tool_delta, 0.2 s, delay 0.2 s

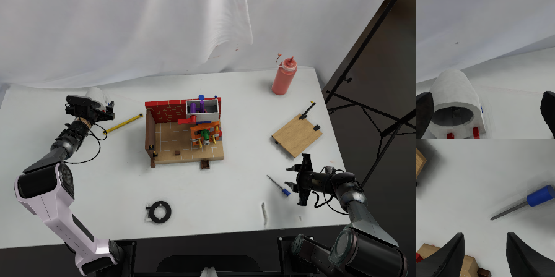R 277 853 253, -37 85 38, -11 37 -92, 39. L -419 801 526, 5 42 91, 99 11 -11, 98. Camera 940, -1 91 42, 100 1 0

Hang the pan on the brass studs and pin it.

R503527485495493527501 L457463511510489483501
